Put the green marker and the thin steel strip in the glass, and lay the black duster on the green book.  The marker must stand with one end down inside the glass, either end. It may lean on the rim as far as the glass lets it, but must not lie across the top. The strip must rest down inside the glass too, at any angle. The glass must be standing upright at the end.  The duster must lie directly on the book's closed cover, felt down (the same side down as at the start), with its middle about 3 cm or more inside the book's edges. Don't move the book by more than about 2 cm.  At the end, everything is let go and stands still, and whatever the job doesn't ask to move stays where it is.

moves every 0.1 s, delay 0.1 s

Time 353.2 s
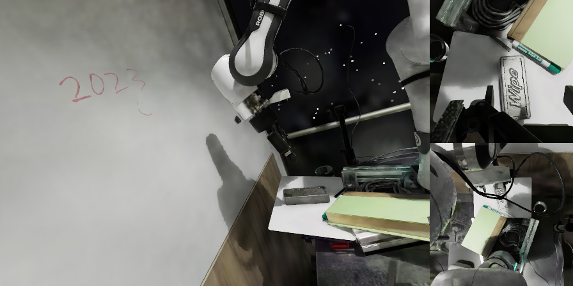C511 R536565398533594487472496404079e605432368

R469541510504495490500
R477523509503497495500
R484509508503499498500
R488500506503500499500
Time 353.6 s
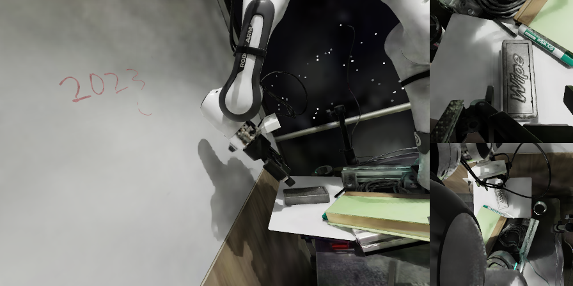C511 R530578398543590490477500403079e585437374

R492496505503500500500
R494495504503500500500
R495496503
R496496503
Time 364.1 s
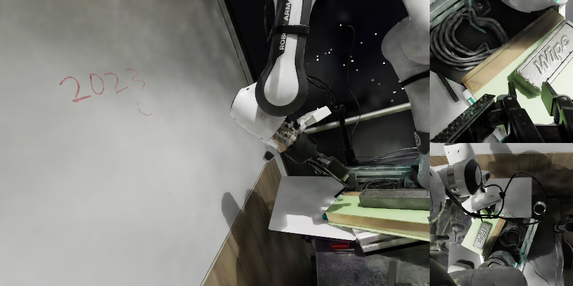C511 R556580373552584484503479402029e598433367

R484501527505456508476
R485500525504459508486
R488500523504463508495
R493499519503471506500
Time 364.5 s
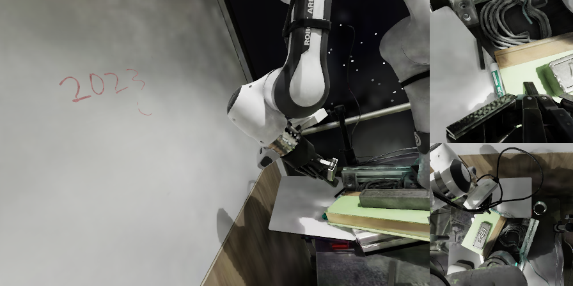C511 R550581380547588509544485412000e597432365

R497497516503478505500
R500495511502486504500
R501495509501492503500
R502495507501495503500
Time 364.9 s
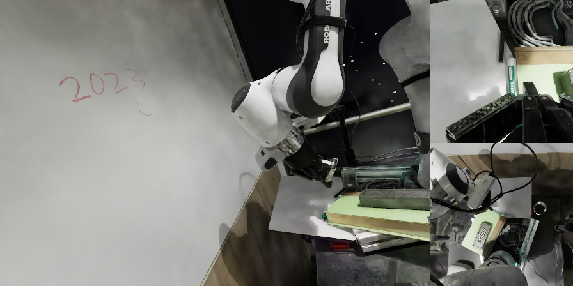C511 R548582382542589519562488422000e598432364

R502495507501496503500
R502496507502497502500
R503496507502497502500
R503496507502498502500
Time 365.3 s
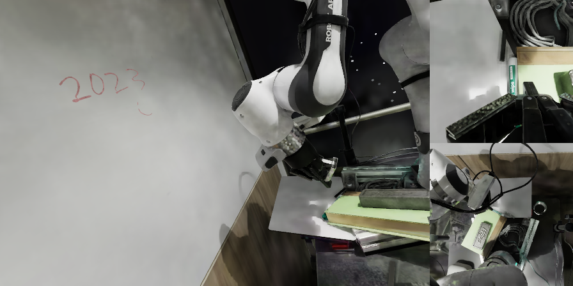C511 R548582383541589520563488423000e599432364

R503496506501498502500
R503496506501498502500
R502496506501498502500
R502496506501498502500
R502496506501498502500
R502496506501498502500
R502496506501498502500
R503496506501498502500
R503496505
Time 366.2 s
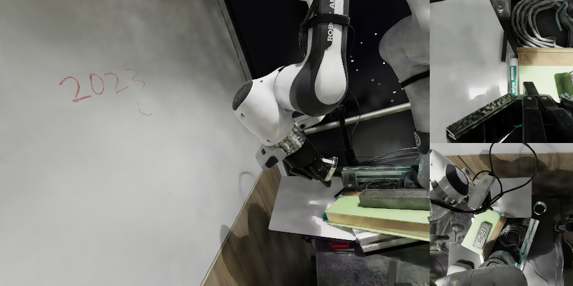C511 R548581383540589520564489424000e600432364

R502497504
R501499504
R501500503
R500500503
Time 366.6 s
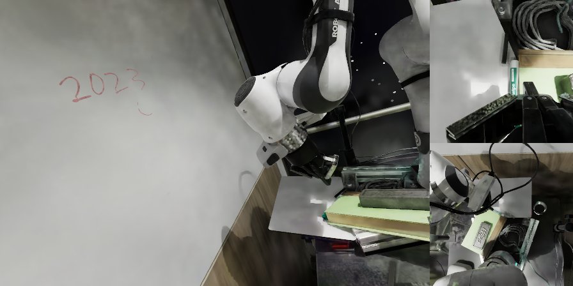C511 R549580383539590521565490425000e602432364

R500501503
R500500503
R509508512
R518515520
R529524530
R537531536
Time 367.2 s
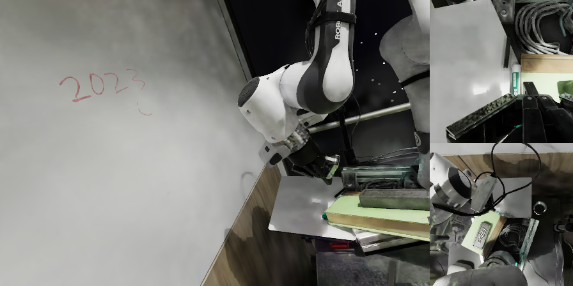C511 R551582386538590522566491425000e602432364

R534532532
R528532526
R517530516
R509530510
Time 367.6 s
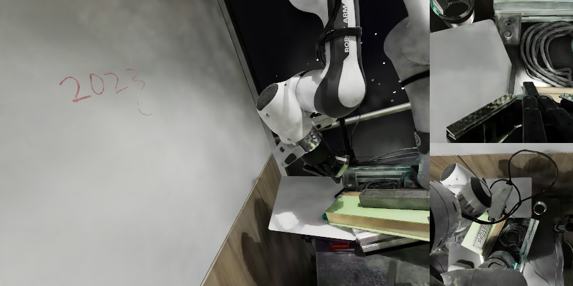C511 R561590395538590522567490426000e600432368

R502528504
R499526501501503499500
R495520499501503499500
R492515499501503499500
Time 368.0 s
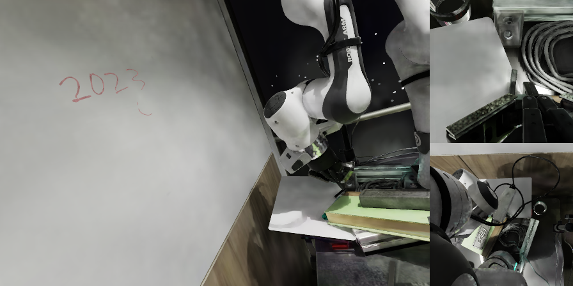C511 R563596396537590522568490427000e594434371

R491511501502503499500
R492508502502503499500
R493506502502503499500
R494506502502503499500
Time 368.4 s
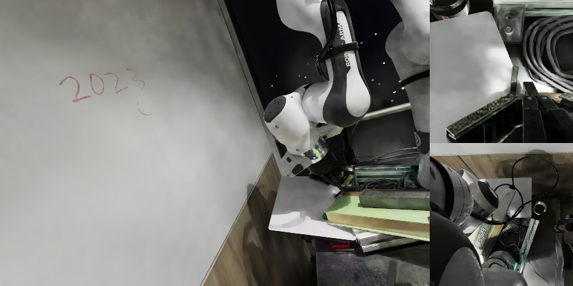C511 R562598395538590521567489427000e590435372

R495505501502503499500
R495505501502503499500
R495505501502503499500
R495505501502503499500
R495505501502503499500
R496505501
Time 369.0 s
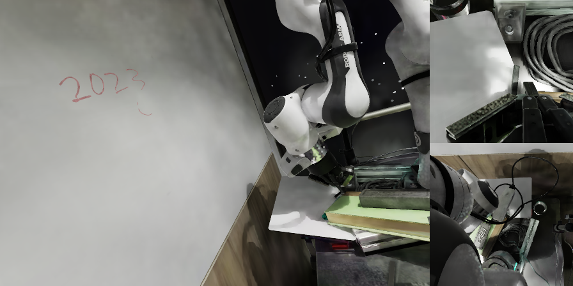C511 R562598395538590521566490426000e590435373

R498504501
R499503502
hold
hold
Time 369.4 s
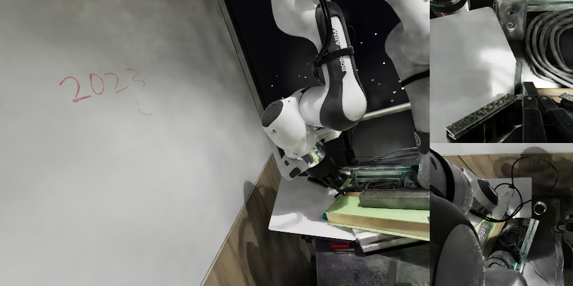C511 R561599395538590521565490425000e587436373

R501499501
R501498501
R501498501
R501498501
R501498501
R501498501
R501498501
R494498496
R486497490
R479496484
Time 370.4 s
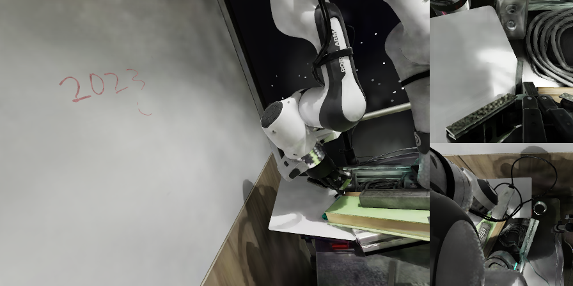C511 R560599395538590522565490425000e586436373

R475496480
R479498481
R484499485
R491498490
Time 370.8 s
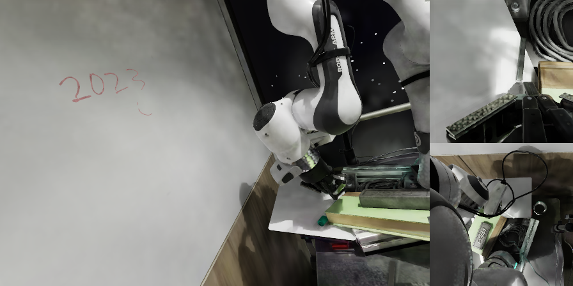C511 R553598390537590523567492426000e585436371

R495496493
R498483495
R499470497
R488465486505501498500
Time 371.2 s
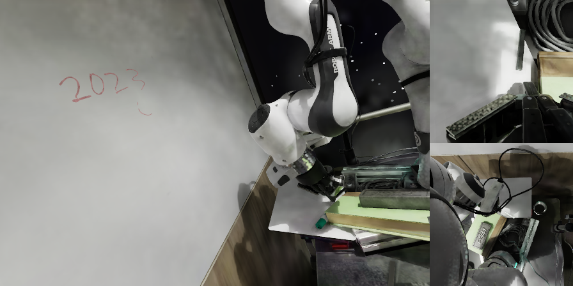C511 R551597389539589523565491425000e585436370

R476464475510500498500
R459471455518501496500
R448479440524503495500
R445488437525504494536
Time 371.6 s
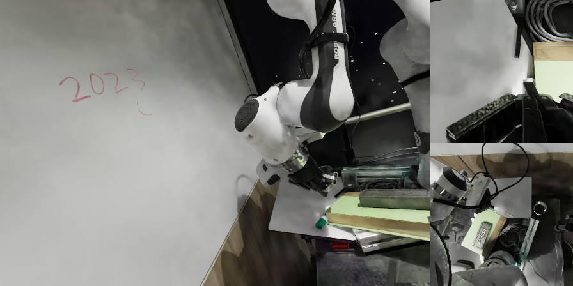C511 R543587382540585535565501424000e587435365

R445497440524505493536
R456505456519505493533
R465509471514505493523
R478510488508504494514
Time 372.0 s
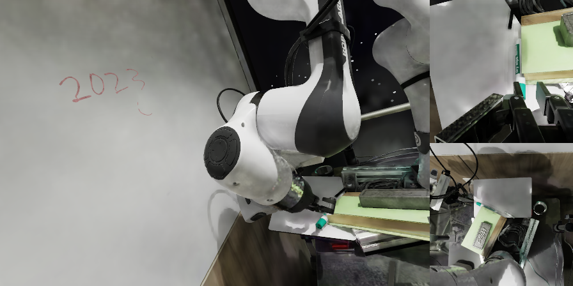C511 R529582363542573553564517425027e574441358

R488508498504503495500
R494504503502502497500
R498501504
R499499504
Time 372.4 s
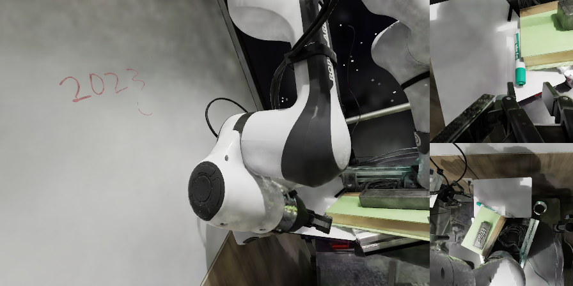C511 R525584360546569556563519425036e565447357

R500499504
R501499504
R501499504
R501500504
R501500504
R501500504
R501500504
R501500504
R501500503
R500500503
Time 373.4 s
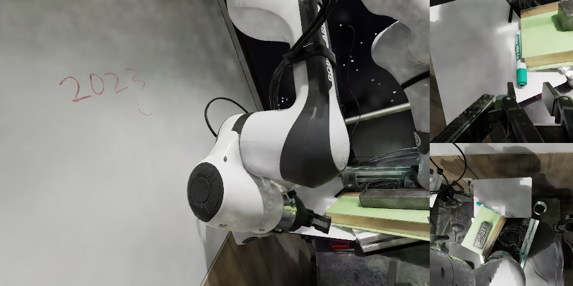C511 R525584361546568556563520425036e564447357

hold
hold
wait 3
R508509507499501499500
R516518515498502499500
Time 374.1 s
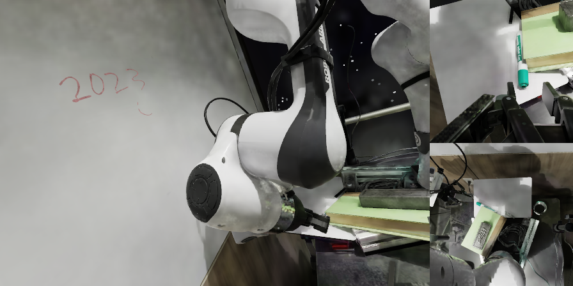C511 R525584362547568556562520424036e564447357

R521526520
R522531521
R518532517
R514530512
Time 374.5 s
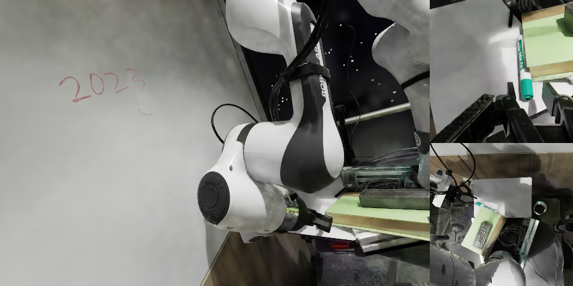C511 R529590367550567555561518423036e562449359

R508521506
R505513501499500503500
R503507499499501504500
R501505498500501504500
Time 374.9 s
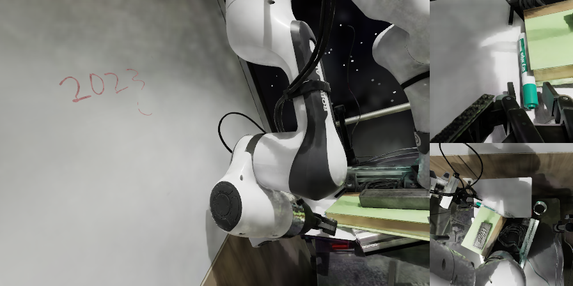C511 R531595370551567555562516423036e559451360

R501504498500501504500
R501504498499501504500
R501504498499500504500
R501504498499500504500
R501504498499500504500
R502504499499500504500
R502504499500500504500
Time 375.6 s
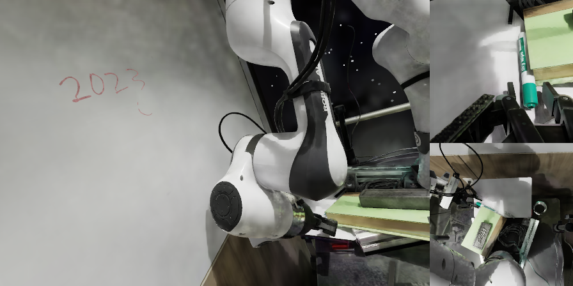C511 R531595370551567554561516423036e559451360

R503502500500500503500
R503502500
R503502500
R502502500
R502502499
R503502500
R503502500
R503502499
R502502500
R502502500
R502502500500500503464
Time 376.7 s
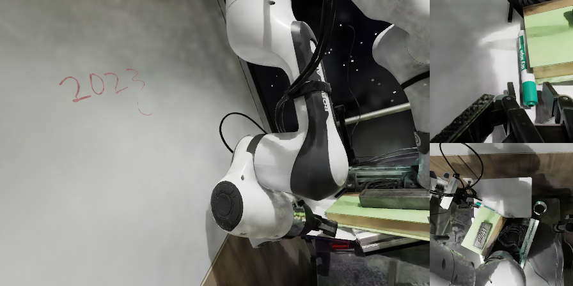C511 R531596370550567554561517423036e559451360

R502502499500500503464
R503501499500500502467
R503501500500500502478
R503501500500500502484
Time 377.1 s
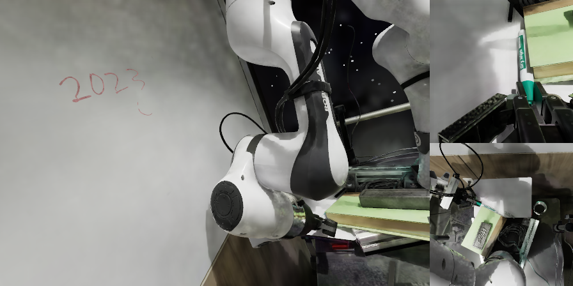C511 R531596370550567554561517423016e559451360

R503501500500500502484
R503501500500500502484
R503501500
R503501500
R503501499
R502501499
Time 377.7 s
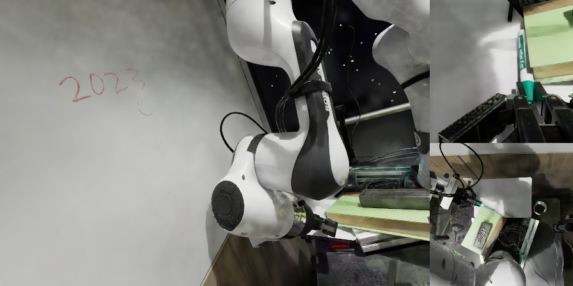C511 R531596370550568554561517423016e559451360

R496494504
R489486508
R490465513
R492445517
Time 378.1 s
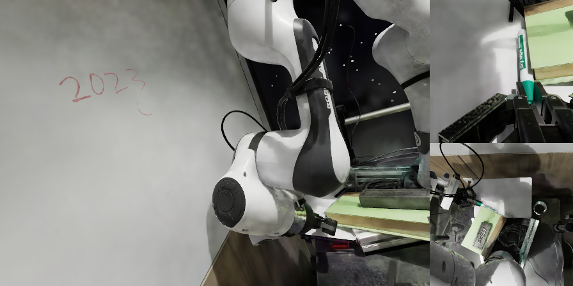C511 R531595370549568554560519423016e561449360

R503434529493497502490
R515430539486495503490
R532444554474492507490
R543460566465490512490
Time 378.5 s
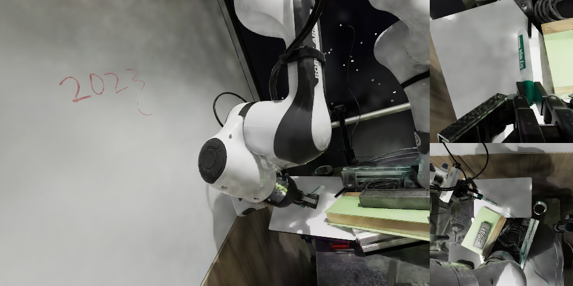C511 R529581379545573551562516423011e575441363

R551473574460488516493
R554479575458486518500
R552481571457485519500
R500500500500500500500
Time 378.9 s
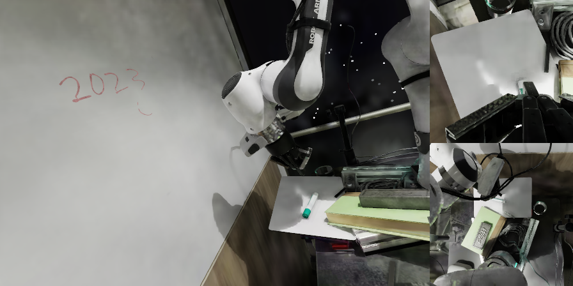C511 R541575402531592523568496426000e603432366

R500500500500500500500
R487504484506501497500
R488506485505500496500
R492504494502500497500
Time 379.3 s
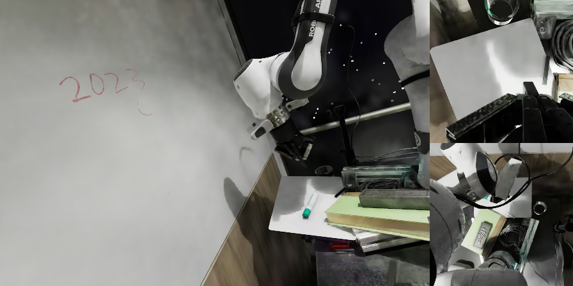C511 R545573406526595517569494427000e612431366

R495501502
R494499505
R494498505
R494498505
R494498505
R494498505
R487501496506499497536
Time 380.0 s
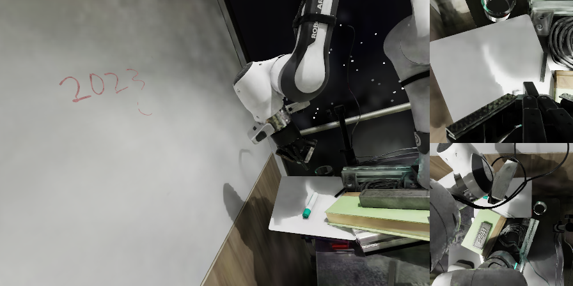C511 R545575404528594518568494427000e609431366

R480504486511498495536
R470509469518497493533
R464514456522497490523
R459516449526497489514
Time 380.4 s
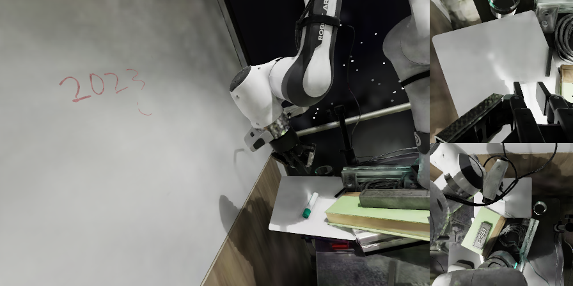C511 R540576399529591529570501428026e604432365

R456518447527497488500
R456518450527498488500
R457519454525499489500
R464517465521500490500
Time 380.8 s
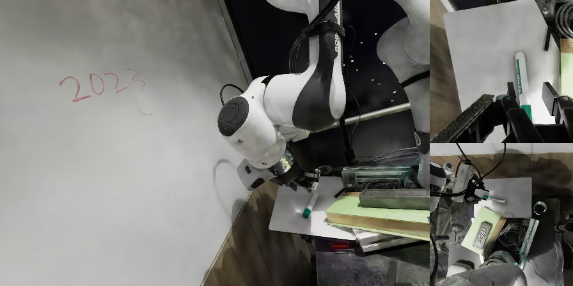C511 R530579383533578553574513434036e585436363

R471514474517500492500
R481508486511501494500
R488502495507501496500
R493497500504501497500
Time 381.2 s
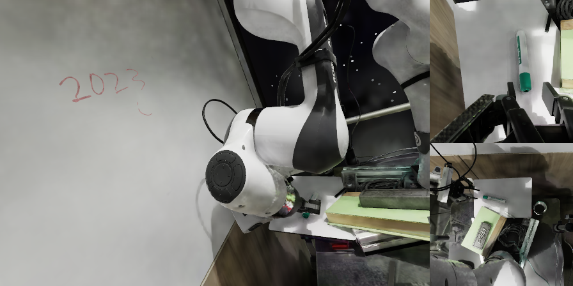C511 R523585374537568564575519437036e568444360

R496493501503501497500
R498492501503501498500
R499493501503501498500
R500494501502501497500
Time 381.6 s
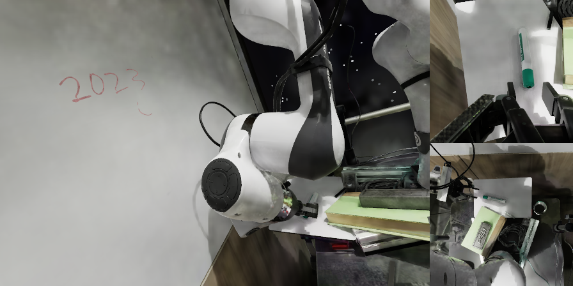C511 R521585374537567565575519437036e566446359

R501494501502501497500
R500494500502501497500
R500494500502501497500
R500494500502501497500
R501495500502501497500
R501495500502501497500
R500496499
R501497498
